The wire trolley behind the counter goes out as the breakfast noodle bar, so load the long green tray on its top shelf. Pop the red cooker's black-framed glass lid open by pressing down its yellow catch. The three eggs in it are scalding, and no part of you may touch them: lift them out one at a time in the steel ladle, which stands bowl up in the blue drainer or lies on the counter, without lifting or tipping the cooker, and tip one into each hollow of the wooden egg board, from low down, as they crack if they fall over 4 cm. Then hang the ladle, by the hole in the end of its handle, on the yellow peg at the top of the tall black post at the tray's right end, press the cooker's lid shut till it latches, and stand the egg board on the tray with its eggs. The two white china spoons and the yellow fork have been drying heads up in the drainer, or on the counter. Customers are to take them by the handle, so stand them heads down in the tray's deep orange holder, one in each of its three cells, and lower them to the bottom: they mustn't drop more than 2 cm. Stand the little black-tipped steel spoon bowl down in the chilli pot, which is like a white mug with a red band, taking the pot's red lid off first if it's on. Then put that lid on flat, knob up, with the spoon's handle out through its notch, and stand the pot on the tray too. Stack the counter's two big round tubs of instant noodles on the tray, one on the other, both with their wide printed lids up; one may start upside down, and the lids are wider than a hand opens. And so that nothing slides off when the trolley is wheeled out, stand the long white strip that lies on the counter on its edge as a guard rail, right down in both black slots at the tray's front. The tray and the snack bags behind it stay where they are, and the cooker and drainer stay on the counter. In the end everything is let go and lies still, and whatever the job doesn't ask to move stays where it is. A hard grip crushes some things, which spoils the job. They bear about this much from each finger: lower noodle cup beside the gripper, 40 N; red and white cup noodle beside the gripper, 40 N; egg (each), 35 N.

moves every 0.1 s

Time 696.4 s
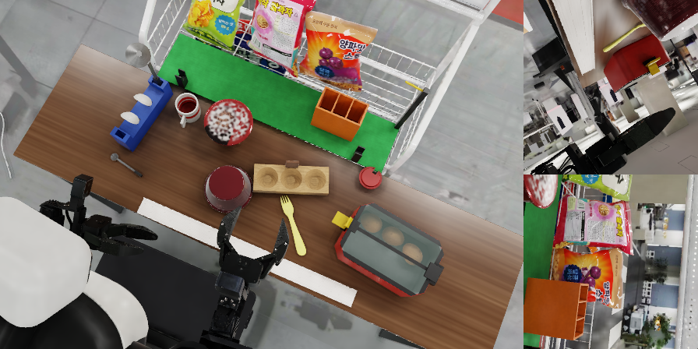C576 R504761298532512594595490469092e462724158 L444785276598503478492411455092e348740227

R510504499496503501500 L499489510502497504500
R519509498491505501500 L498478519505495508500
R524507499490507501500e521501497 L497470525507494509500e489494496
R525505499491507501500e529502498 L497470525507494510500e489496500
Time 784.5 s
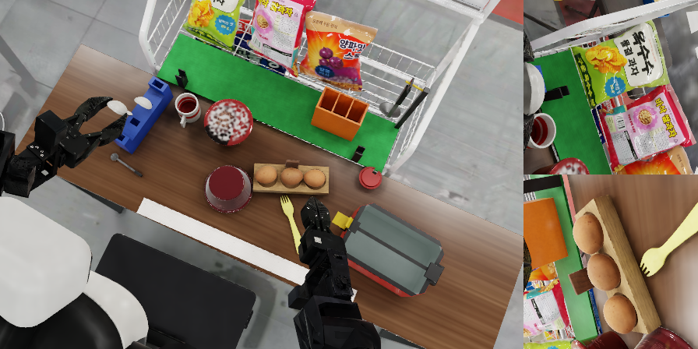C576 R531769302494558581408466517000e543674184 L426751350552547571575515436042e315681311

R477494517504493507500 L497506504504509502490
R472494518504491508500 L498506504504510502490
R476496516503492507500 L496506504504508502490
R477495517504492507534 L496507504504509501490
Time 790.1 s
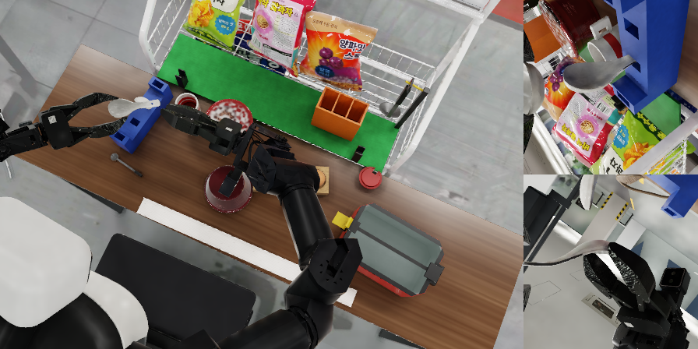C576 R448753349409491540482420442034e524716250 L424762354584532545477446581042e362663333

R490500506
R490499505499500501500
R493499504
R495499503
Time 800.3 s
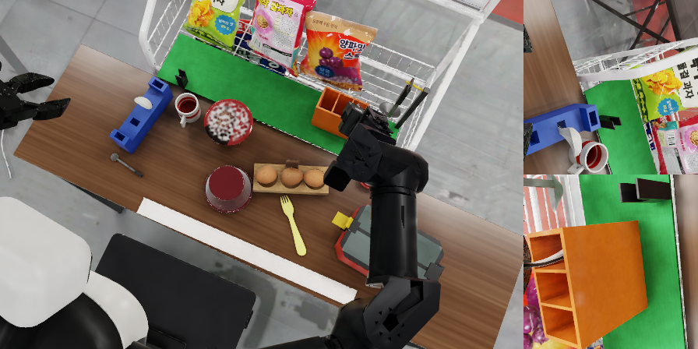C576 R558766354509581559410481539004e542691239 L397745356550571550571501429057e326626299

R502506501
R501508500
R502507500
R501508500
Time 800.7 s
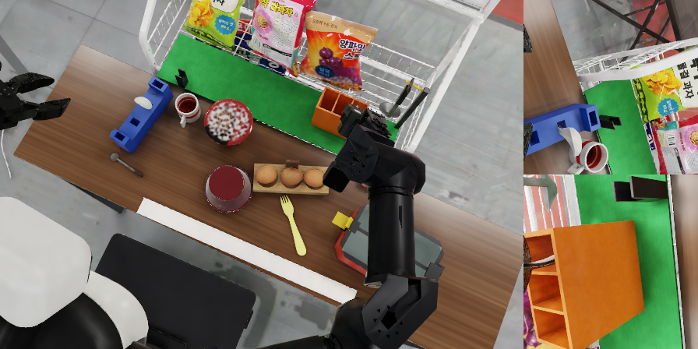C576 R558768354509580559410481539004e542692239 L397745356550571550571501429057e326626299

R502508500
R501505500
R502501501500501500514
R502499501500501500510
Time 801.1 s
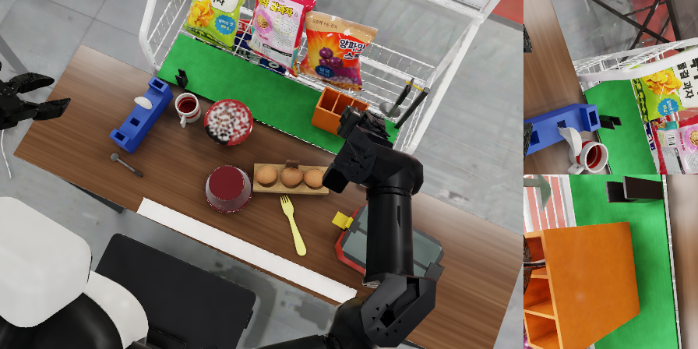C576 R558770354509581558410481540008e542693239 L397745356550571550571501429057e326626299

R501499501500500500508
R501498501
R501498501
R502498501
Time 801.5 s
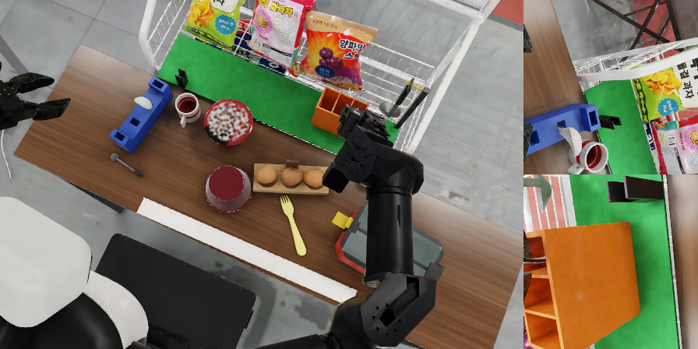C576 R558770354509581558410481540013e542693239 L397745356550571550571501429057e326626299

R501499500
hold
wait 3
R499493495 L511510500
R499487490 L522520499500499500500
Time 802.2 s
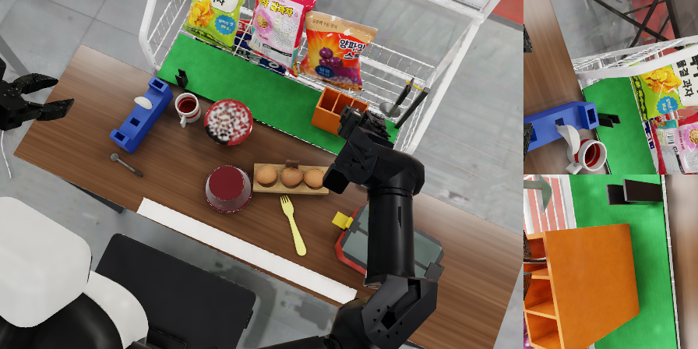C576 R558769353509581558410481540013e542692238 L400747357550571550571500430057e325630302

R499484490 L523523499
R497481490 L524523498505497497500
R496479487 L525524500510494496500e489565531
R497484492 L515522494505495497500
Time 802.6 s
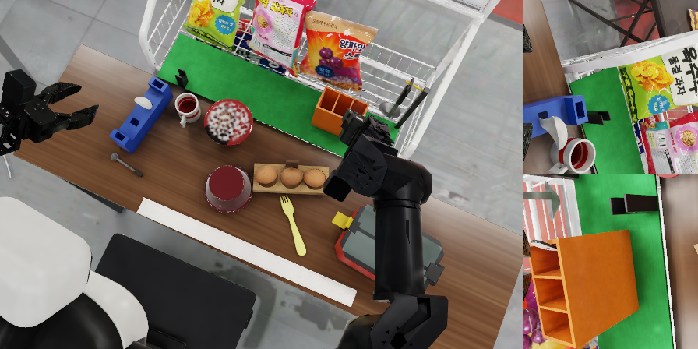C576 R557762348509581558410481540013e545690233 L409755356549564558574503433057e324648313

R498493498 L514517497506495496500
R498499501 L516515502511493495500
L520526496510492494500
L521528495509494495500
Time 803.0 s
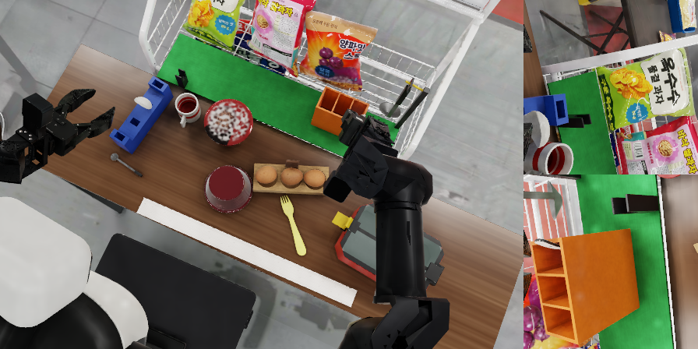C576 R557761348509581558410481540013e545689232 L415759358548552571580507441057e326666320

L517524494505496497500
L514519495
L512514498
L510511499
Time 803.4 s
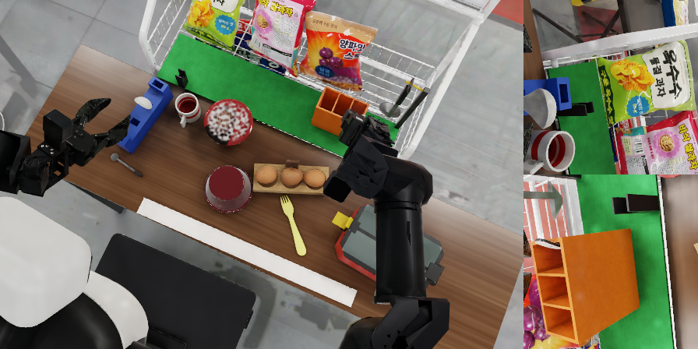C576 R557761348509581558410481540013e545689232 L422767356548547574582507443057e336679326

L507509500
L506507500
L505507501501499500500
L504506501
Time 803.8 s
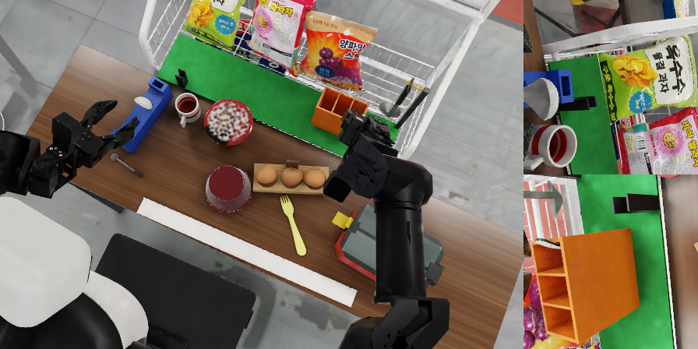C576 R557761348509581558410481540013e545689232 L425770356547547574582507443057e339682327

L504506500
L504505500
L503504501
L500503501
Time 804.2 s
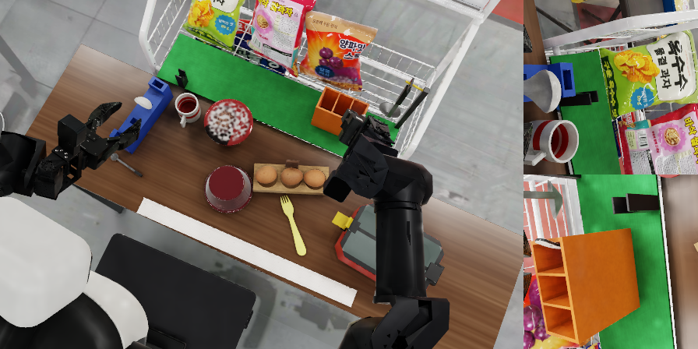C576 R557761348509581558410481540013e545689232 L427772355548547574582507443057e341684328

hold
hold
hold
hold
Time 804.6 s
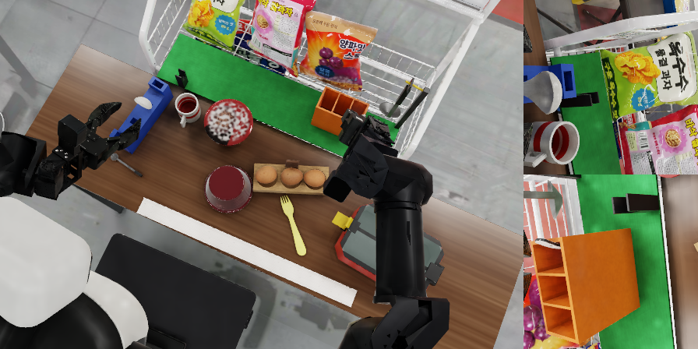C576 R557761348509581558410481540013e545689232 L427772356547547575582507444057e342685328

hold
hold
hold
L506504506501500503500
L510507511501501505500
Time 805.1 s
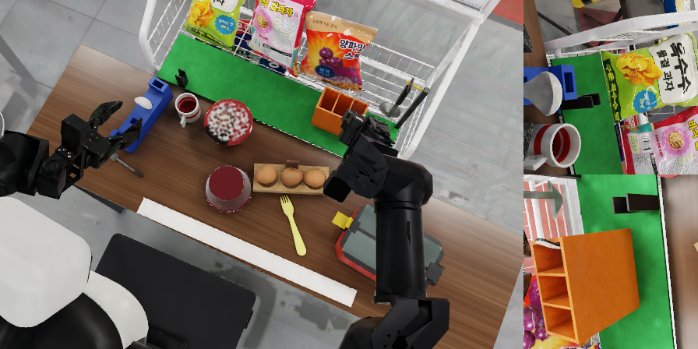C576 R557761348509581558410481540013e545689232 L428774357545548575582510444057e344685329

L512506512501501505500
L510505510500501503500
L510504507500502502500
L507504506
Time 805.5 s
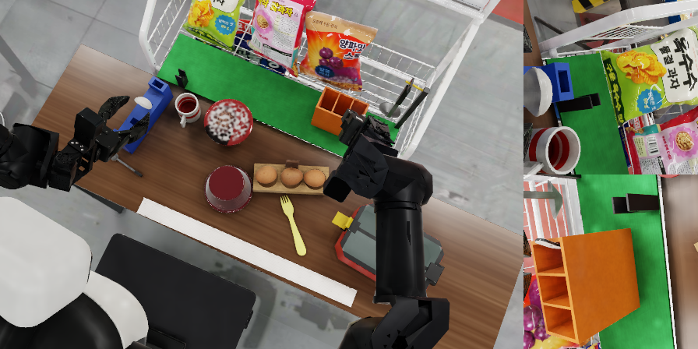C576 R557761348509581558410481540013e545689232 L431776361544549575581514444057e348684330

L506503505
L505504504
L505505504
L505505504
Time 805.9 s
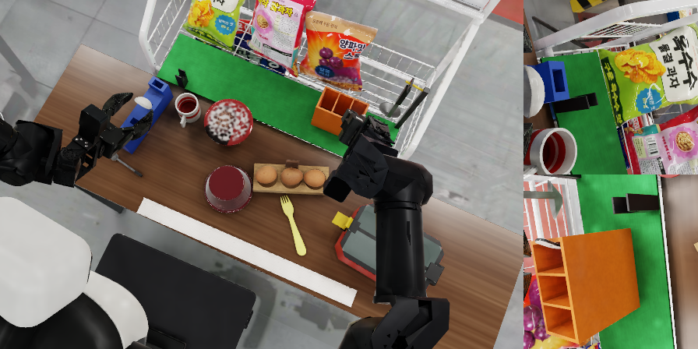C576 R557761348509581558410481540013e545689232 L432777363544549575581515444057e349684330

L504503502
L502502499499501501472
L502501498499501501472
L503500499500501500478
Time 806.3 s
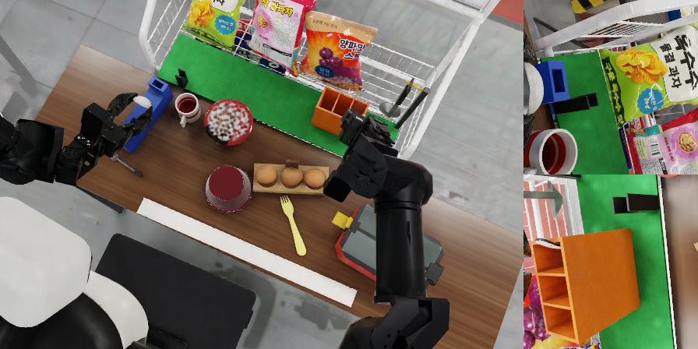C576 R557761348509581558410481540013e545689232 L432777364543550575581515444042e350684331

L502500499500501500488
L501500499500501500488
L501500499500500500488
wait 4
R485499500503497504500 L500486499
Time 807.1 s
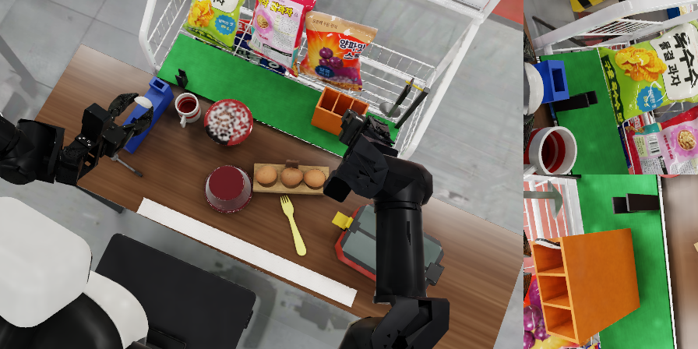C576 R556761348508580559410480539013e545689231 L433777363544550575581515443042e350684331

R469497500505493509500 L500471498
R469499498503492508500 L499469500
R470499498503492508500 L498469501
R466499498504492509500 L496467500
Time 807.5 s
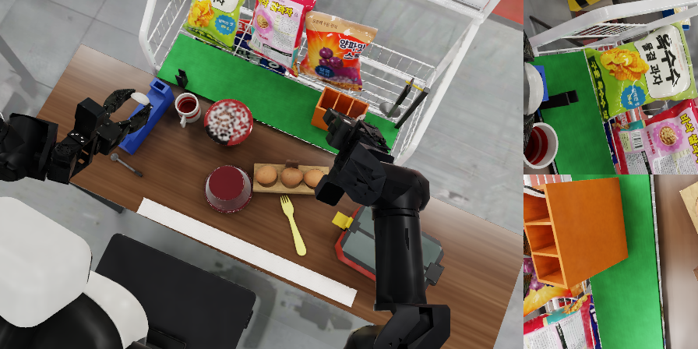C576 R543759348491576564410466527013e545690229 L434765362544550574580515442042e346676330

R471500497504493508500 L497469501e482480494
R469499498504493508500 L497469501500500499490e479482492
R467499498504492509500 L496466500
R470500498504492508500 L499468499500500498490
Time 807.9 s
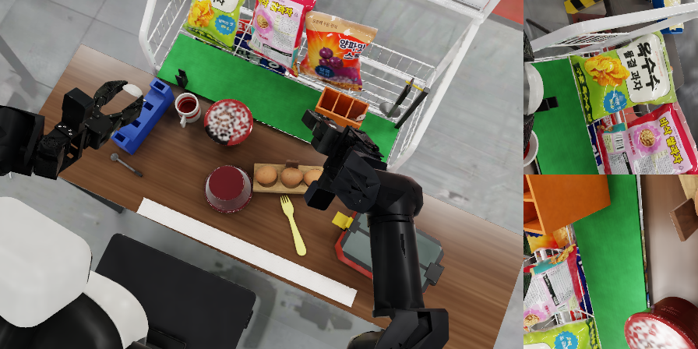C576 R529758348474570567413453515013e546691227 L433753361544550574581514443042e338668327

R471500498504493507500 L492484496497501493490
R467499498504492509500 L484498493495502489490
R470499498503492508500 L481504495495501491490
R471500499504493507521 L482505494495501492490
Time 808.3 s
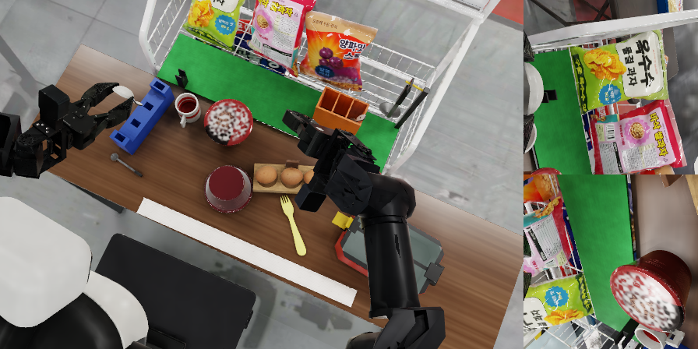C576 R518757348460562567417444504013e545692226 L428751359552549571580502440042e328668322

R467500498504492509521 L483503493494502489490
R468501497503493508516 L483505494494501491490
R470501498504493508507e496513502 L482505495495501492490
R466500498505492509500e495515503 L482504494494502490490
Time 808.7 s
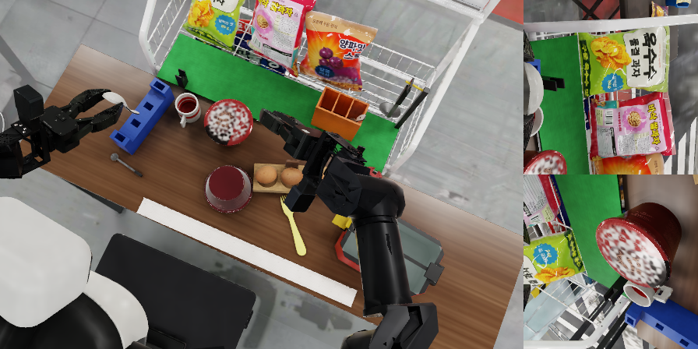C576 R504756348445551566426433489033e544696227 L422752355562546564576484437042e315672312

R469501498503493508500 L481505496494501491490e469513467
R471499499504493508500 L482505496494501491490e468517460
R468498500505492509500 L482504495493502490490
R471502498504493508500 L483504497494501492490
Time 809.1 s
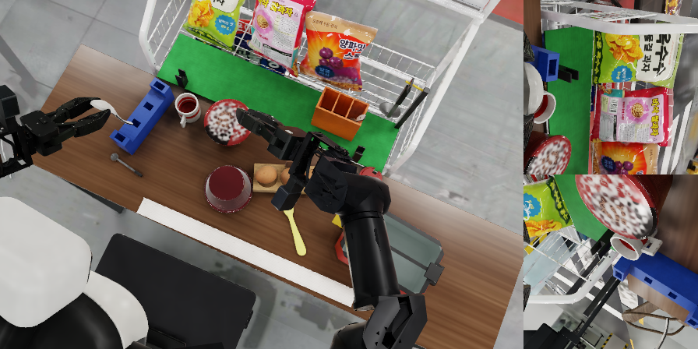C576 R492754348433540563436426478034e542700230 L417755352569543558571470437042e305676299

R471502498504493508500 L484502498495501492490
R468501498504492509500 L483505493493503491490
R470501498503493508500 L482508493493502493490
R471502499503494508500 L489506497483494488490
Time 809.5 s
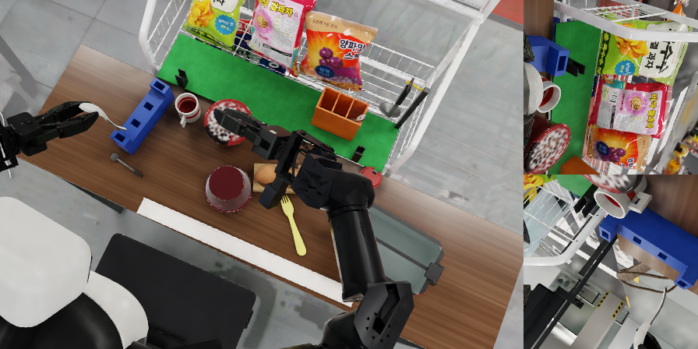C576 R478753348421525556450420466034e539705234 L410756350576539552565452441042e306670301

R468501499505493509500 L496502499472486481490
R470502498504493508500 L501497500475487482490
R471502498503493507500 L502497499475487482490
R468500499505493509500 L502497500471484479490
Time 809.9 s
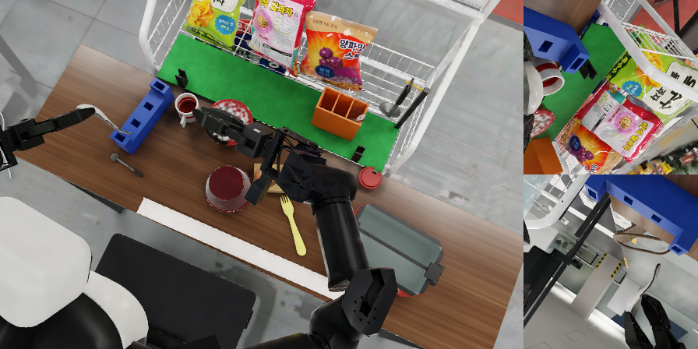C576 R467752348415514550462418457034e535709239 L409757350576540552558423474042e305669300

R470501498504493508500e484517512 L502496500475486481490
R471504497503493508500 L502495501475487481490
R472499500504494509500 L501497502473486481490
R472500500504494507500 L501495503477487483490
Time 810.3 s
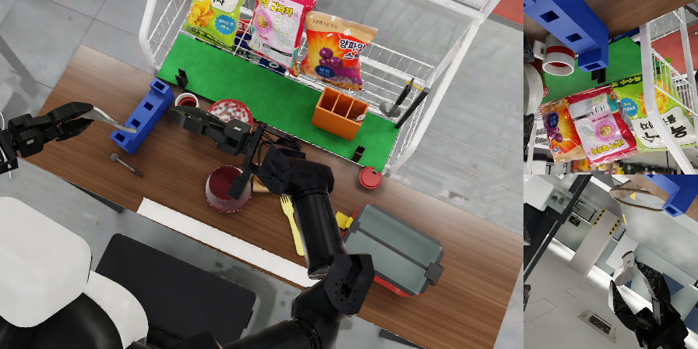C576 R452750347408497540480418447034e527716245 L409757349576540551532408525042e304667298

R485504499502497503500 L501496504488492490490
R488503500501497503500 L500498503490494492490e495505493
R487501499502497504500 L500499501487493490490
R485501499502497504500 L499499503488493491490
